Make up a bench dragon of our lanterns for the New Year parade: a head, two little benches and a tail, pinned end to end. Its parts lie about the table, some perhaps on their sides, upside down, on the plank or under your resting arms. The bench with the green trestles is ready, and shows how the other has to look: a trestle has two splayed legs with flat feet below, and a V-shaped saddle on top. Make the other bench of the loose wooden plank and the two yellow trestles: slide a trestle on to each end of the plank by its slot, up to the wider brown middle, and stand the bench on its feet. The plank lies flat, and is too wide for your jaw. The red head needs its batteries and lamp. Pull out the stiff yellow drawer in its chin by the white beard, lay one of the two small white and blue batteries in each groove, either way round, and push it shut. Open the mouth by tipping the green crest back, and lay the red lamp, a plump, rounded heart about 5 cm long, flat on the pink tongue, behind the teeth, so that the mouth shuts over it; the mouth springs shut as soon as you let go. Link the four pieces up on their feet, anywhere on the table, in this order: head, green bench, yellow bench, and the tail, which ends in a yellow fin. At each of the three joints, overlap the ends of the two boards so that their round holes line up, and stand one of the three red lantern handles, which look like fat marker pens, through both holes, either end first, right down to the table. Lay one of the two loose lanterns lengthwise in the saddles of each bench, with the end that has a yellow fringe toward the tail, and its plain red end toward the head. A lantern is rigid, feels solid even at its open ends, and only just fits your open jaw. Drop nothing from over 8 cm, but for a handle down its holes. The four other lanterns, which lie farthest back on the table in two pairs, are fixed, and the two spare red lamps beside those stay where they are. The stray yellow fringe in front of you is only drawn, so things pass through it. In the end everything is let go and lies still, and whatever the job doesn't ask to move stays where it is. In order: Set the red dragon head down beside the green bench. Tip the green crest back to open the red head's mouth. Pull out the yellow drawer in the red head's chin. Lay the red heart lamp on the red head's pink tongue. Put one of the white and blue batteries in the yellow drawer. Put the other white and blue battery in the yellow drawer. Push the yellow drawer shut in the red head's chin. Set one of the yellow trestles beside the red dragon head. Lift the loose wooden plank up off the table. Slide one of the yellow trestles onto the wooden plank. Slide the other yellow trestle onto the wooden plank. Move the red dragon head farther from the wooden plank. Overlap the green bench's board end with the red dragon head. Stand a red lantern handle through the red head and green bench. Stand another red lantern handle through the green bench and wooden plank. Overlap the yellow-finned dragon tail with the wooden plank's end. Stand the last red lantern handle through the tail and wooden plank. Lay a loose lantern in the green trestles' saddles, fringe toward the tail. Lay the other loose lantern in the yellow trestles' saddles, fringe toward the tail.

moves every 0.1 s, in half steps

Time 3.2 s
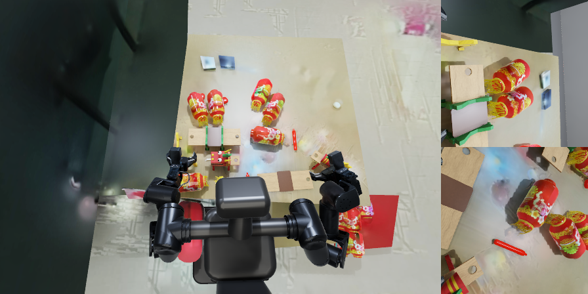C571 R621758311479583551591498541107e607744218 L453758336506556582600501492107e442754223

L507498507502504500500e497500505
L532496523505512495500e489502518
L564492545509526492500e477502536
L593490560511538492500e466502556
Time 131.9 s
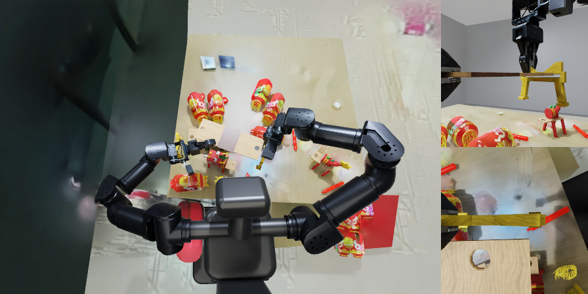C571 R561746338499600499408500539012e625658293 L494748343596500529500600499006e396719266

hold
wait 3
R498498502
R499498504500498500490
R499498504
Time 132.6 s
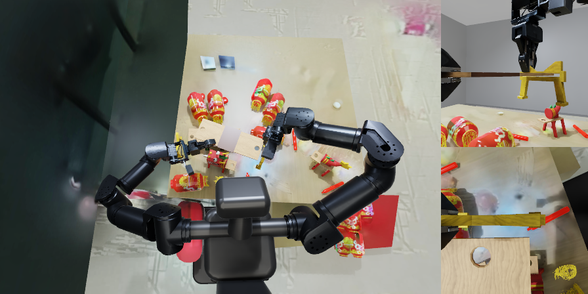C571 R560746338499600500408500538012e625658293 L494748343596500529500600499006e396719266

R497500505500496498490
R497500505
R499500504500496500490
R499500504
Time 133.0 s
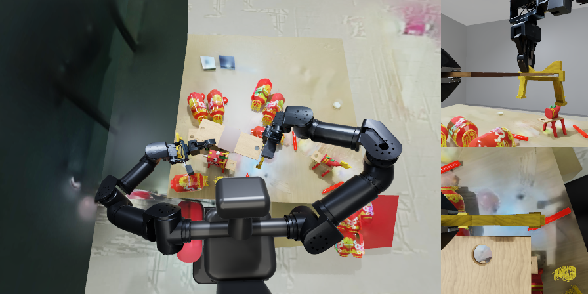C571 R560746339500600500407500536012e624657294 L494748343596500529500600499006e396719266

R499500504
R497500505500498500490
R497500505500496500490
R497500505
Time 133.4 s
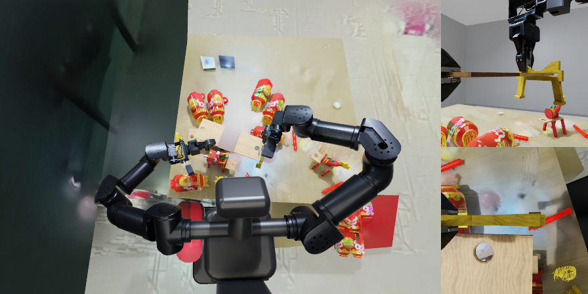C571 R559746340500600500406500534012e623657295 L494748343596500529500600499006e396719266

R497500505498496500490
R497500505
R499500504
R498502502
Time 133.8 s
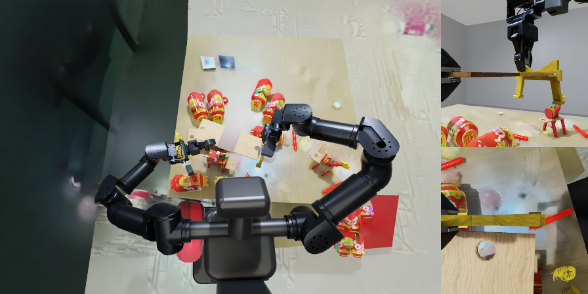C571 R559745341500600499405500532012e622657296 L494748343596500529500600499006e396719266

R496502503
R494502501
R494500501
R496500501
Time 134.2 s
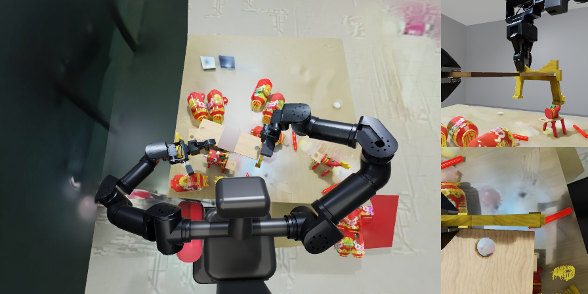C571 R558746341500600499405500532012e621657297 L494748343596500529500600499006e396719266

R496500503
R494502503
R494502503
R494500503
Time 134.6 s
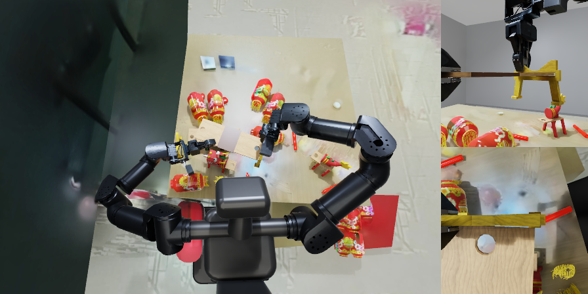C571 R557746342500600499405500532012e621657297 L494748343596500529500600499006e396719266

hold
R496500501
R496502501
R494502501
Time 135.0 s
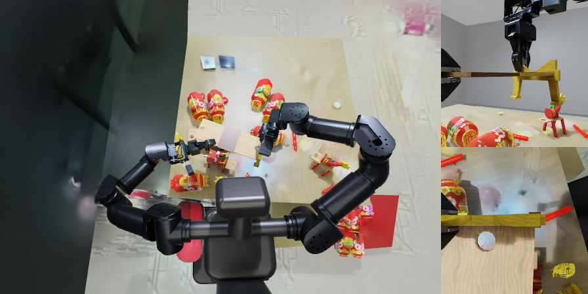C571 R556745342500600499405500532012e620657298 L494748343596500529500600499006e396719266

R494502501
R494500501
R494500501
R494500503
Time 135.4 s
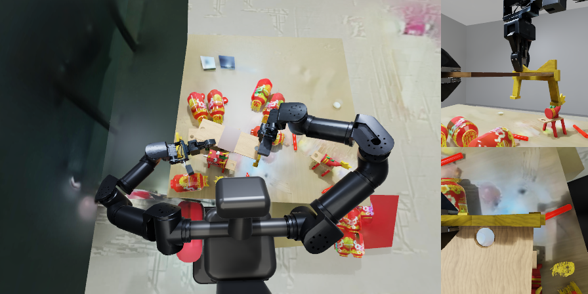C571 R554745342500600499405500532012e619657298 L494748343596500529500600499006e396719266

R494502503500504500490
R494502503
R494500501
R494500501
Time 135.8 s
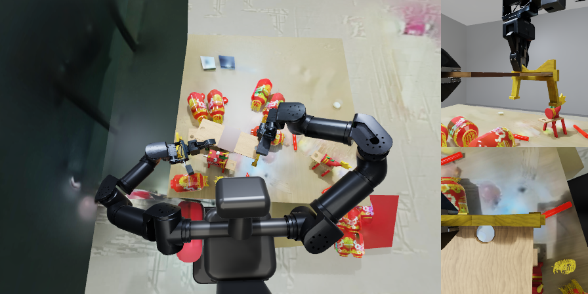C571 R554745342500600499406500533012e618657299 L493748343596500529500600500006e396719266

R496502501
R496502503500502500490
R496500503
R494500503500504500490
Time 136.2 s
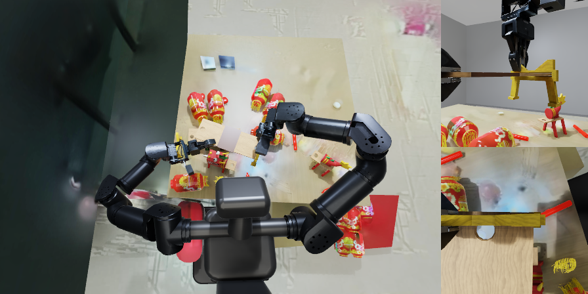C571 R553745343500600499406500534012e618656300 L493748343596500529500600499006e396719266

R494502503
R494502501
R494500501
R496500503
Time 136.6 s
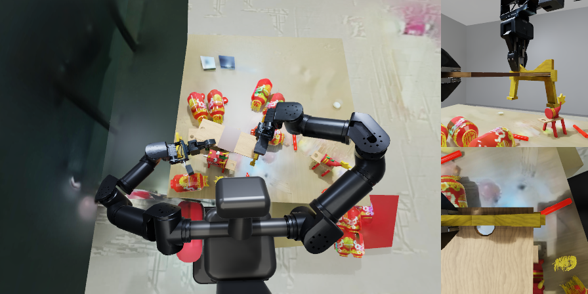C571 R551745343500600500406500535012e617656300 L493748343596500529500600499006e396719266

hold
hold
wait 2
R489500506
R477500510
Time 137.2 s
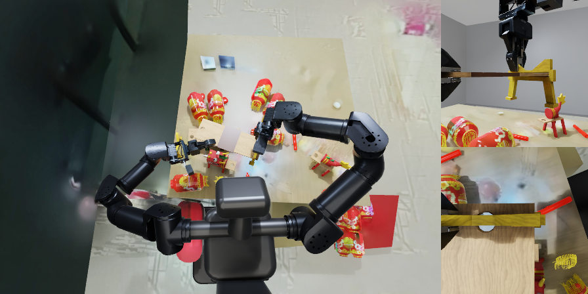C571 R551746344500600499407500535012e616656301 L493748343596500529500600499006e396719266

R471500511
R471502511
R481502507
R481502507
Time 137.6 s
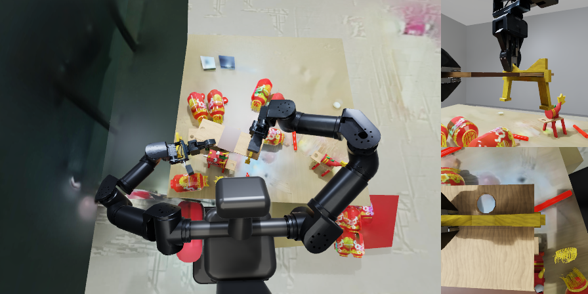C571 R545746346500600499406500535012e611656304 L493748343596500529500600499006e396719266

R477500508
R471500511
R471500511
R481502507
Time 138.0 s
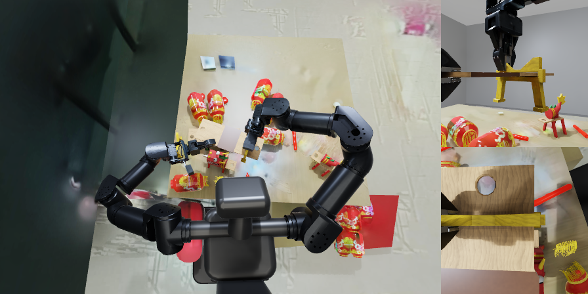C571 R540746348500600500406500535012e607656307 L493748343596500529500600499006e396719266

R483502507
R479500507
R477500508
R481502507
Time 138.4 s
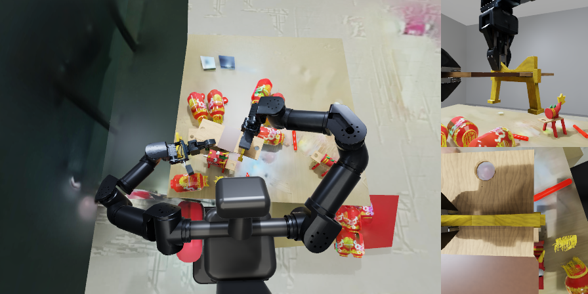C571 R536746349500600500406500535012e603656309 L493748343596500529500600499006e396719266

R483502507
R485500506
R490500504
R492500503
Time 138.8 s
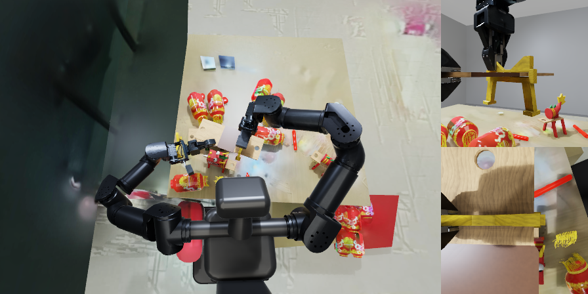C571 R533746350499600500406500535012e601657310 L493748343596500529500600499006e396719266

R490500504
R490500504
R492500503
R492500503
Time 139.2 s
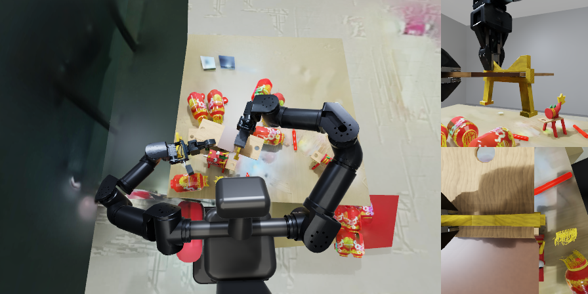C571 R531746351499600500406500535012e599657311 L493748343596500529500600499006e396719266

R492502503
R494502501
R494500501
R494500503
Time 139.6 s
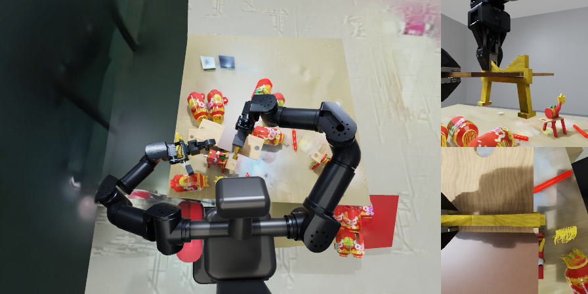C571 R529746352499600500406500535012e597657312 L493748343596500529500600499006e396719266

R496500503
R496500501
hold
R496500501
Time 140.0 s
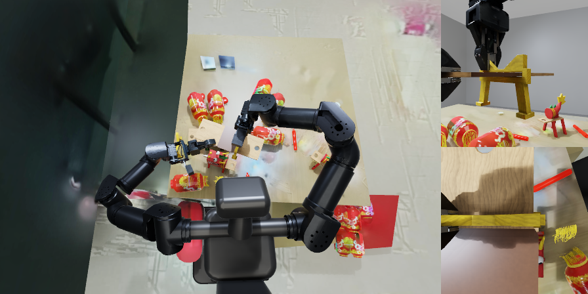C571 R528746352499600500406500535012e597657312 L493748343596500529500600499006e396719266

R496500503
R496500503
R496500501
R496502501
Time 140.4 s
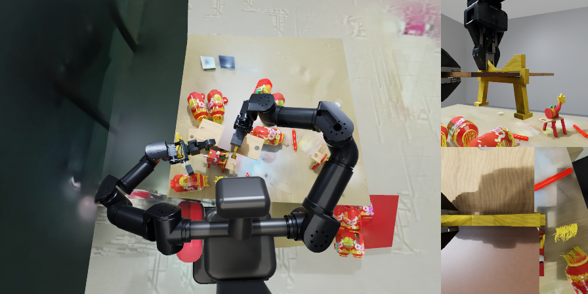C571 R528746353500600500406500535012e596657312 L493748343596500529500600499006e396719266

R494500501
R494500501
R494500501
R496500501
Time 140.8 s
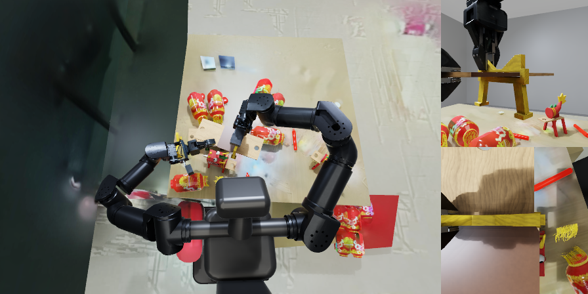C571 R527746353500600499407501536012e595658313 L493748343596500529500600499006e396719266

R496498501
R496498499
R496498499
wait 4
R498498500501502506490
R500500500504500510490
R500500500504500514490
R502498498504500514490
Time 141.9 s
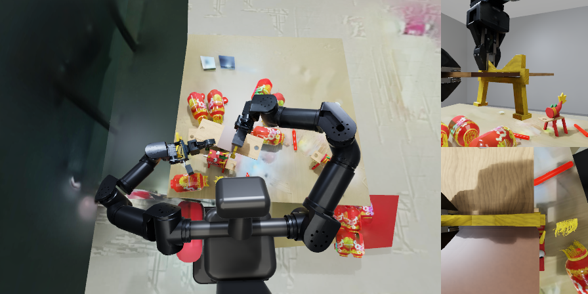C571 R528746353494600501407494536012e599658312 L493748343596500530500600499006e396719266

R502498498506500511490 L504498497
R502500498506500511490
R502500500503498508490 L502498498500502500530
L502498498500502500529
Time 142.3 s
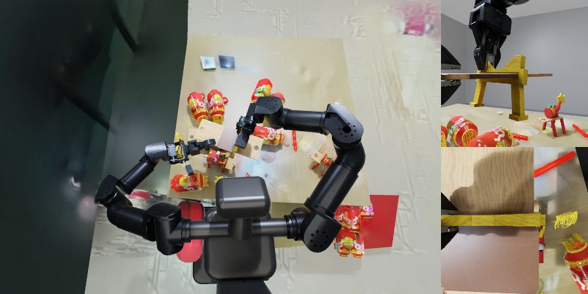C571 R527746352487599504407487535012e602659310 L493748343596500529500600499020e396719266

L500500502500500500522
L500500502500500500506
hold
hold
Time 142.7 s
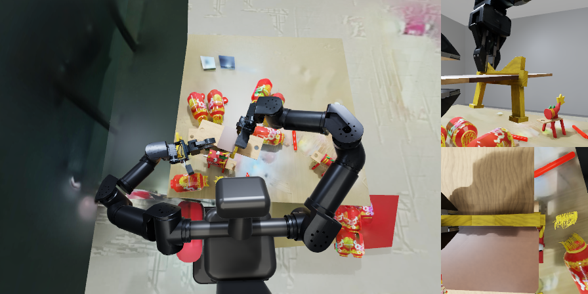C571 R528746353487599504407487535012e603659310 L494748343596500529501600500034e397719266

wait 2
L488502498
L477502494
L468504493
L468504491
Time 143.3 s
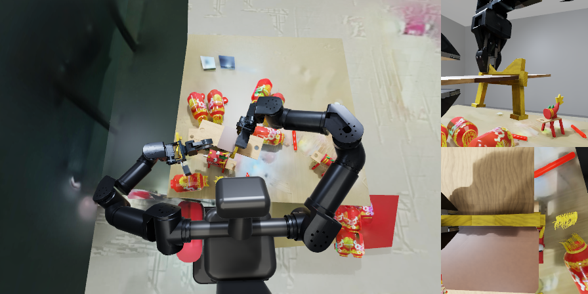C571 R528746352487599504407487535012e603659310 L490747342596499528501600500034e395717265

L468504491
L477504494
L477502496
L472502492
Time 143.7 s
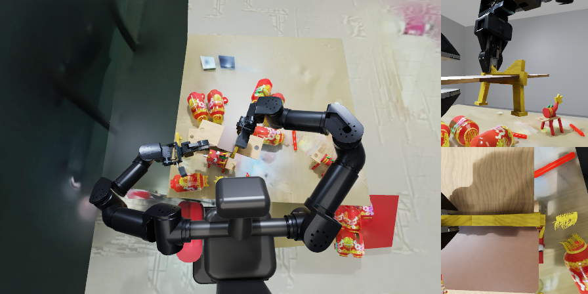C571 R528746352487599504407487535012e603659310 L485747340596499528501600500034e393715263

L468502493
L470504493
L472502492
L477504494
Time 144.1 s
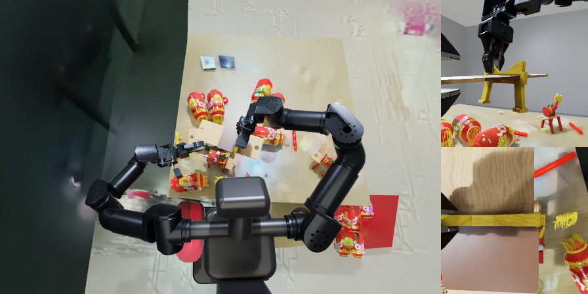C571 R528746353487599504407487535012e603659310 L480747339596499528501600500034e392712261

L483496497
L489488498
L493482497
L497482496
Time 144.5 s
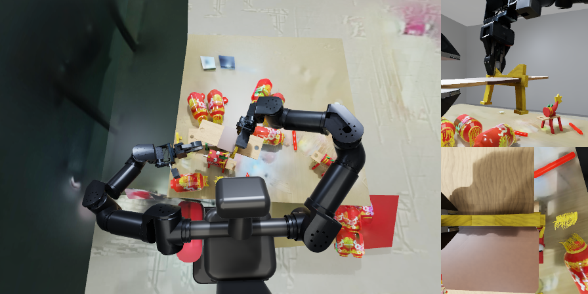C571 R528746353487599504407487535012e603659310 L478745338596500529501600499034e390710260

L496484499
L496486499
L498488498
L498488498
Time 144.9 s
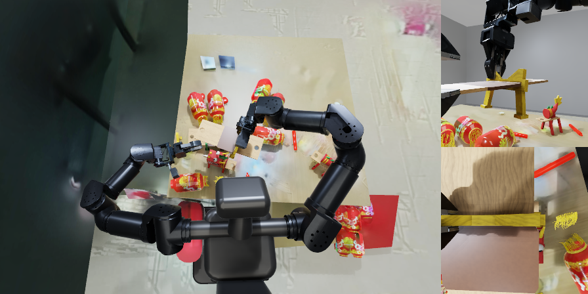C571 R528746353487599504407487535012e603659310 L477743338596500529501600499034e390709260

L498488498
L498490498
L498492498
L498492498
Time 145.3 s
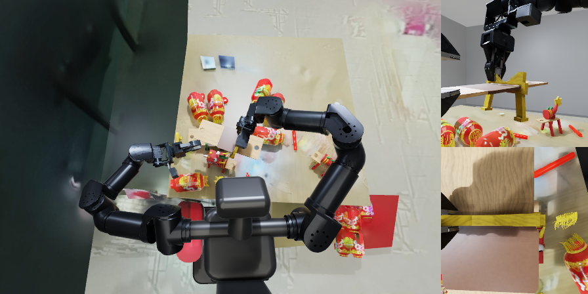C571 R528746353487599504407487535012e603659310 L476742338596500529501600499034e389708259

L498492498
L498492498
L500492498
L500492500
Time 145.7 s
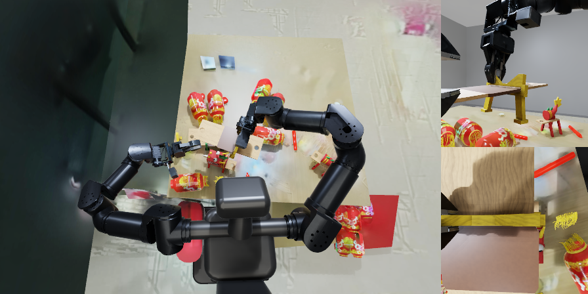C571 R528746353487599504407487535012e603659310 L476740338596500529501600499034e389707259

L498492500
L498492498
L498494498
L500494498
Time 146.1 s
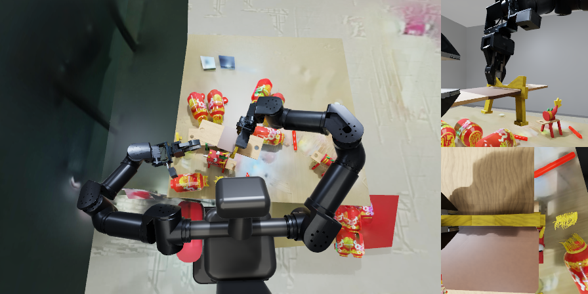C571 R528746353487599504407487535012e603659310 L476739338596500529501600499034e389706259

L498492498
L498492500
L500494500
hold
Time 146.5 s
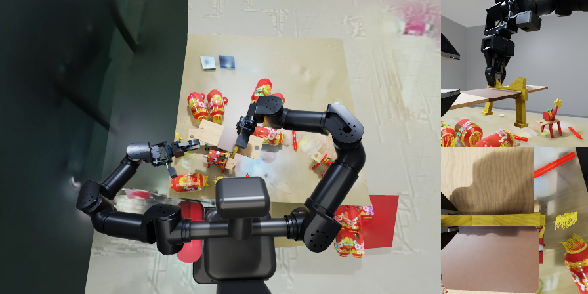C571 R528746353487599504407487535012e603659310 L476738338596500529501600499034e388706259

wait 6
L484510503486492502500
L471518507470486505500
L464526504464486506500
L464526504464486504500
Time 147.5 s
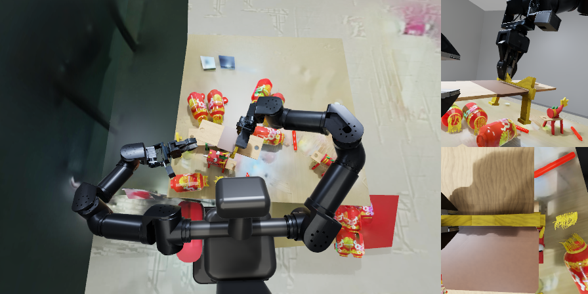C571 R528746353487599504407487535012e603659310 L470740339593508536499598479034e387702256

L462528504466484503500
L462528504466482503500
L464528502466482501500
L466528501466482501500
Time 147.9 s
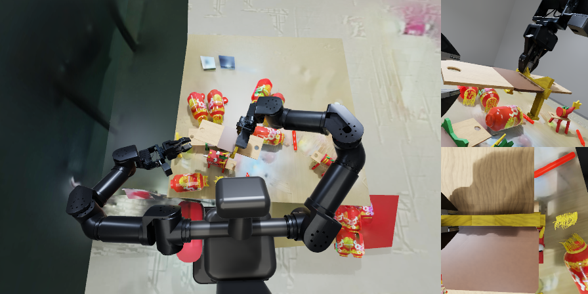C571 R528746353487599504407487535012e603659310 L463745341587520545503590456034e385697252

L466528501468482501500
L466526501467480499500
L466528501467480499500
L468526501469480499500
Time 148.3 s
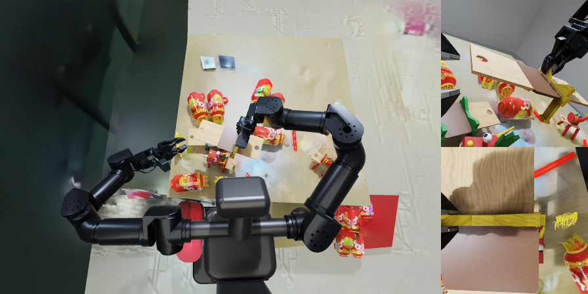C571 R528746353487599504407487535012e603659310 L455749343580530552512577437034e384692249

L468526503469478499500
L468528501469476499500
L467528499471476498500
L469530499471476498500
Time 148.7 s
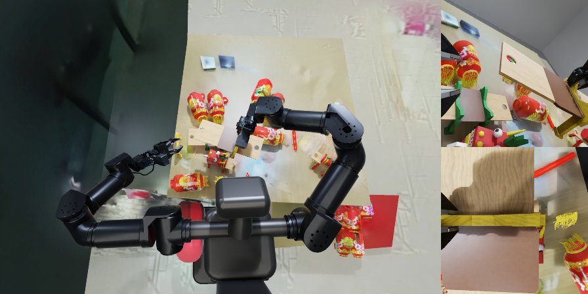C571 R528746353487599504407487535012e603659310 L449753344572540557524564426034e383688247

L472532500473474496500
L474532500475474496500
L476534500475474496500
L478534500475474496500
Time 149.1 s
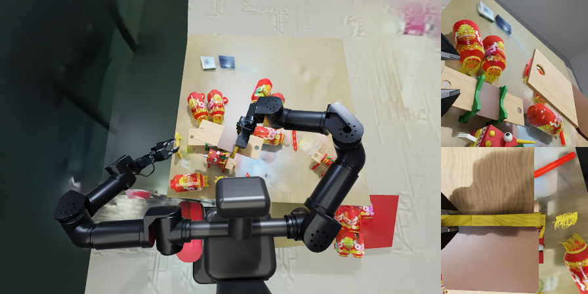C571 R528746353487599504407487535012e603659310 L442761345560550562543546422034e383685246

L480536499477472494500
L482536501477470494500
L486540500477470496500
L490536502481472495500
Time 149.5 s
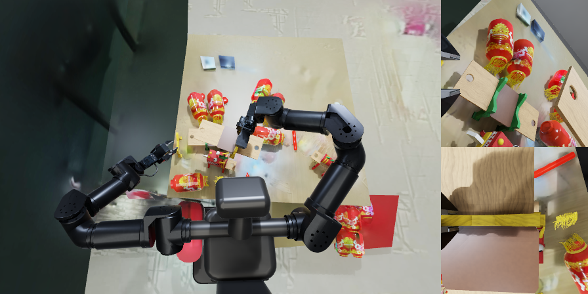C571 R528746353487599504407487535012e603659310 L437769346547559565562531428034e383686246

L492534501483470493500
L492538501483468493500
L498538500485470492500
L500538502485468492500
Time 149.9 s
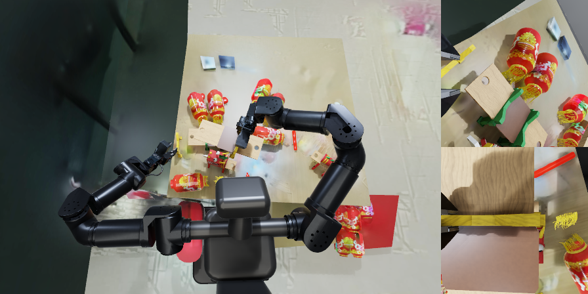C571 R528746353487599504407487535012e603659310 L435777346534566567579519442034e384690248

L500540502485468492500
L502538502487468494500
L498540502489466494500
L500540502489466492500
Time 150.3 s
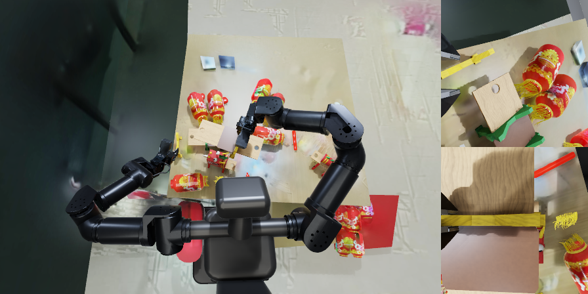C571 R528746353487599504407487535012e603659310 L434783346522570568591511460034e385696250

L500544498489466494500
L502544498491466493500
L502530498495480495500
L501528496495482497500
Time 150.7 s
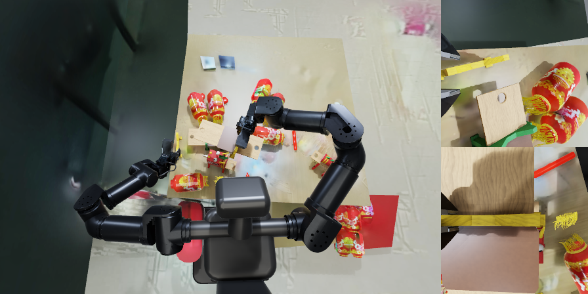C571 R528746353487599504407487535012e603659310 L434791346509574567598504482034e387703253

L496528499495476497500
L504530497495480495500
L500520498496488499500
L500516498498490498500
